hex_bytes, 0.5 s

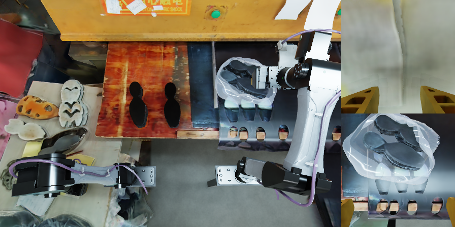R 319 618 350, 1 88 47, 100 -1 0, 93. L -435 1029 35, 1 100 0, 97 -1 -23, 36. Camera 1064, -2 94 35, 100 2 0

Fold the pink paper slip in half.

80080080080080080000080E7FF8B67FF8037FC9C7
